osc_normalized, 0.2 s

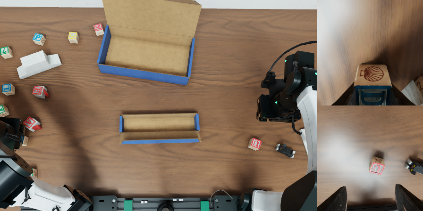R 258 -297 163, -1 0 -100, -5 -100 0, 49. L 211 478 29, 0 0 -100, 100 -8 0, 30. Camera 40 41 903, 32 -2 -95, 0 -100 2

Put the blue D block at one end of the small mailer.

[-0.027, -0.254, -0.015, -0.008, -0.015, -0.362, -0.08, 0.060, 0.045, 0.200, 0.060, -0.050, -0.018, 0.60]
